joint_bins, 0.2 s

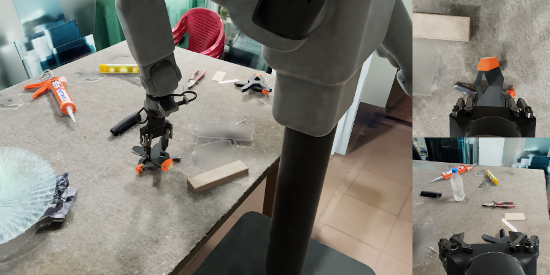R joints 83 -75 -86 116 5 -30 -78, 295 -452 225, 76 30 -58, 36 -93 -2, 89. L joints 129 79 -40 -111 30 4 13, 387 176 71, 16 -5 -99, 34 94 0, 49. Camera -266 825 772, 48 -66 -58, -81 -58 0

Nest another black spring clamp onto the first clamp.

128 128 128 128 128 128 128 255 129 130 122 132 153 118 126 95
